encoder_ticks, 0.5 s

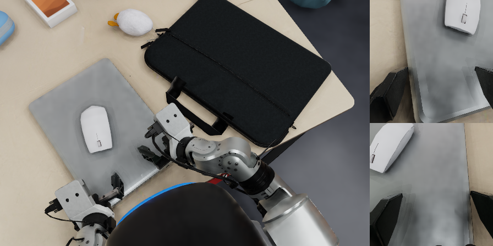R joints -13 -18 10 -31 59 64 -33, 290 -53 30, 71 36 -61, 27 -93 -24, 80. L joints 4 21 -8 -45 -61 55 42, 251 100 31, 77 -19 -61, -4 -97 26, 80. Camera 50 1 695, 33 -18 -93, -48 -88 0
1898,1842,2164,1690,2721,2777,1677,80,2095,2282,1957,1541,1353,2669,2522,80

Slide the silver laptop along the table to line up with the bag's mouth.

1900,1803,2106,1696,2776,2790,1745,80,2125,2386,2064,1552,1274,2668,2369,80
